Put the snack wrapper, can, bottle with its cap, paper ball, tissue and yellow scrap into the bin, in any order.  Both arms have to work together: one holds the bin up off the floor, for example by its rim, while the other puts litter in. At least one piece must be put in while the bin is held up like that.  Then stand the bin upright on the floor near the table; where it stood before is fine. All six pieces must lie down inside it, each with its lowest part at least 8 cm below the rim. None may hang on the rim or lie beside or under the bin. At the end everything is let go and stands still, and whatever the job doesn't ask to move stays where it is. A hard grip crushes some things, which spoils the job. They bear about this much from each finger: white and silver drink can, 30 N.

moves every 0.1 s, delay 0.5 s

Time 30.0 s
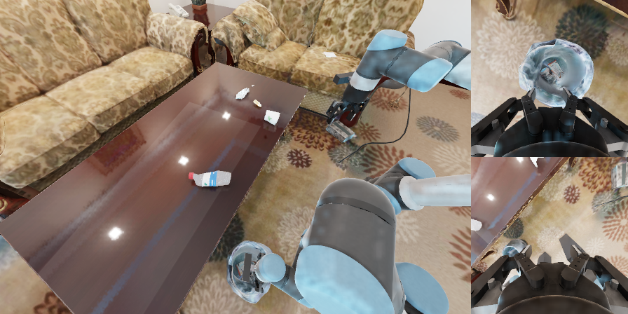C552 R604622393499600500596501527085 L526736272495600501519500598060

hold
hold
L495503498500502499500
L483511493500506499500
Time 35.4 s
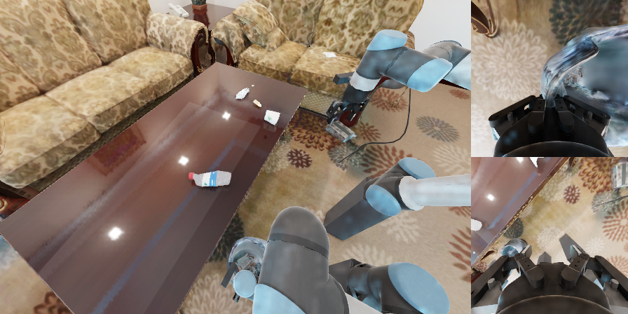C552 R604622393499600500596501527085 L511757264500600500551500586006

L531466535
L519478522
L508490510
hold
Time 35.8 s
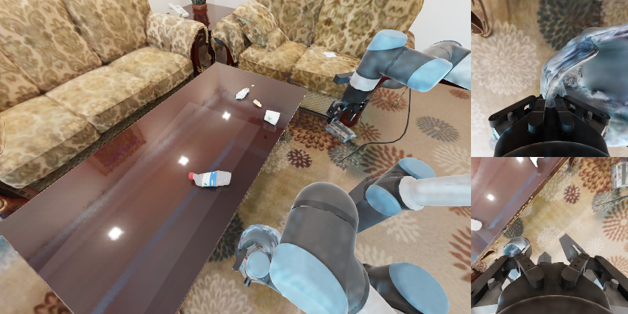C552 R604622393499600500596501527085 L523746277500600500551500586006

hold
hold
L501497507
L505489526
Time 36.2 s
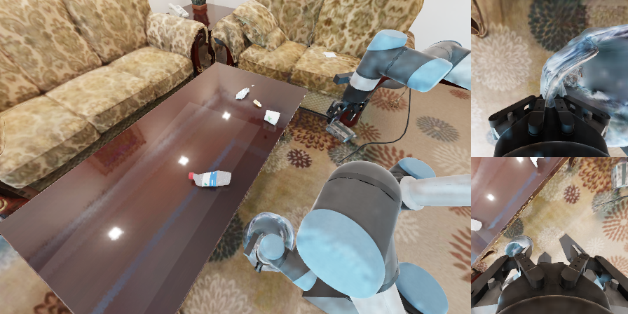C552 R604622393499600500596501527085 L532736287500600500551500586006

L513479552
L523469575
L536463587
L548459589
L556458583
L558461570
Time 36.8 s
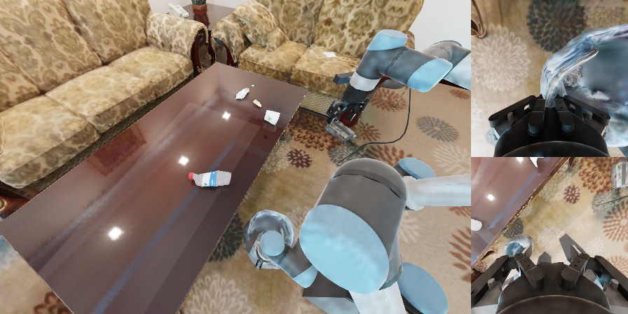C552 R604622393499600500596501527085 L533734292500600500551500586006

L551468553
L536479533
L516490516
L504497505
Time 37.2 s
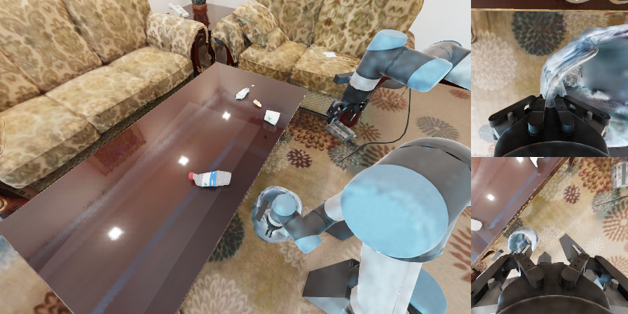C552 R604622393499600500596501527085 L547722321500600499551501586006

L499499502
L500499502
L500499502
hold
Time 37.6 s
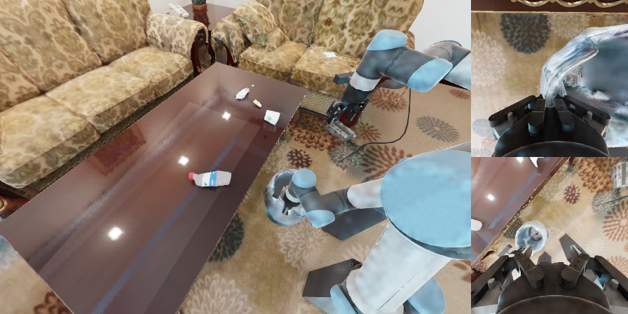C552 R604622393499600500596501527085 L564712338500600499551501586006

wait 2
R498499503
R494495513502502500500
R486491527504503499500
R478486543506505499500
R470484557507507498500
R462482570509509499500
R455484582511510499500
R447488592512511500500
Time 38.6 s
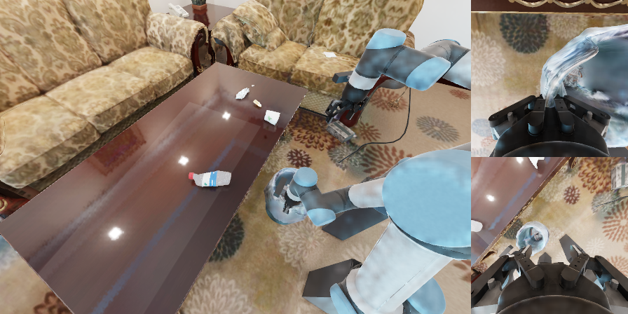C552 R603621395499600501596500526085 L564711338500600500551500586006

R441495599513513500500
R435502604514514500500
R432511606515514501500
R429520607516515502500
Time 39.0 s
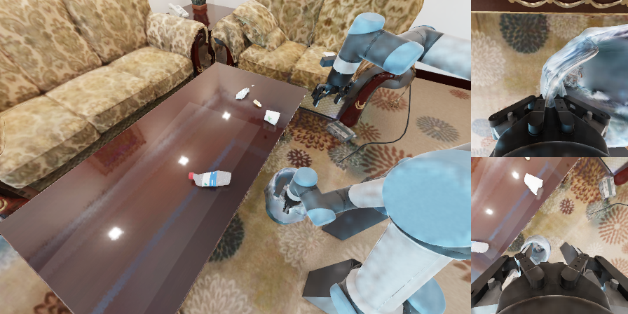C552 R592615416502599510598497517085 L564711339500600500551500586006

R428531604516515504500
R428540599517516504500
R432550592516515505500
R436557584516515506500
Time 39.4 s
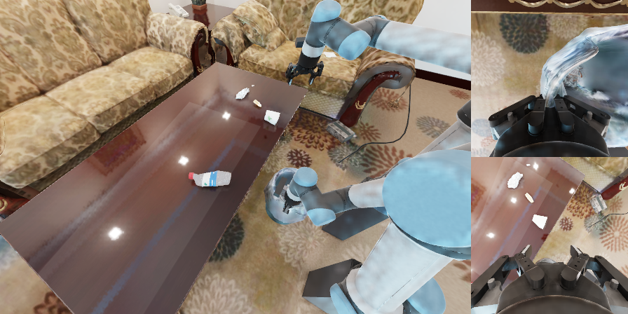C552 R571614452505596526600495501085 L564711339500600500551500586006

R441563574515514507500
R447566564514514507500
R454567553513513507500
R462566543512512507500
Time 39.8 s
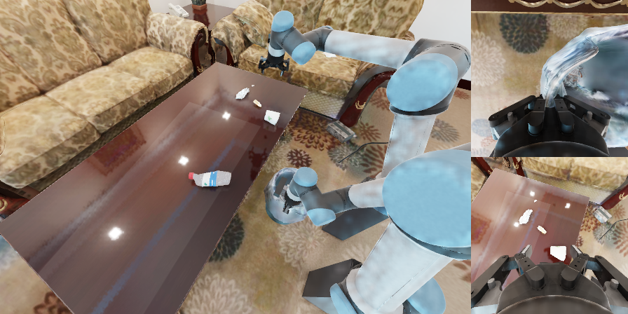C552 R546625489507589544598501481085 L564711339500600500551500586006

R468562533511510506500
R475555525510509506500
R481546517508507505500
R488535511506505504500
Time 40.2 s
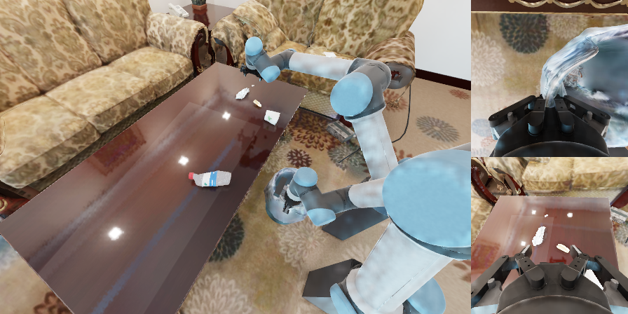C552 R526646516510580559593514465085 L564711339500600500551500586006

R492522506503503502500
R496511502
R498504500
R499503499
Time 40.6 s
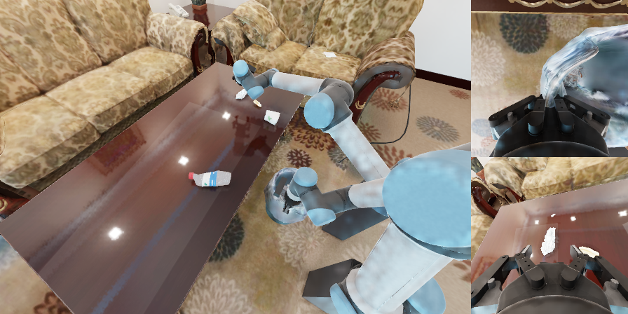C552 R515667528512573568586527457085 L564711339500600500551500586006

R499502499
R499502499
hold
hold
